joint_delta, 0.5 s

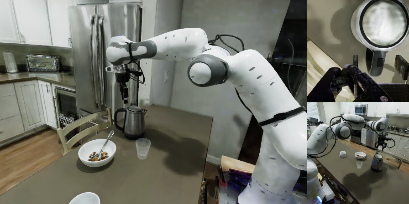R joints 1 42 -17 -59 7 96 -58, 721 -131 226, -9 -8 -99, -72 69 1, 61. Camera 228 555 530, 38 -86 -34, -90 -43 8

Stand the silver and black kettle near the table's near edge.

R511478507463519537528501
